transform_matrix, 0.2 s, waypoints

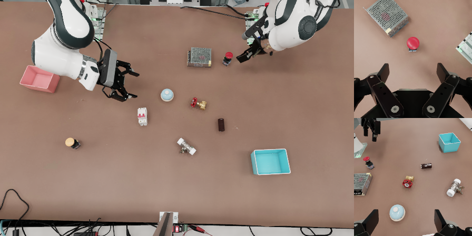R 481 -132 262, -3 76 -65, 100 -4 -9, 88. L 254 334 174, -35 -27 -90, -70 71 6, 88. Camera 868 28 1041, -31 0 -95, -2 100 1
right matrix: 0.094 0.995 -0.032 0.481 0.652 -0.037 0.757 -0.132 0.752 -0.092 -0.652 0.262; gripper: 0.088
left matrix: -0.623 -0.698 -0.353 0.254 -0.646 0.714 -0.271 0.334 0.441 0.059 -0.896 0.174; gripper: 0.088

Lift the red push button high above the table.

right matrix: -0.008 0.997 -0.080 0.483 0.597 0.069 0.799 -0.095 0.802 -0.042 -0.596 0.256
left matrix: -0.717 -0.583 -0.383 0.242 -0.517 0.813 -0.268 0.320 0.468 0.006 -0.884 0.146
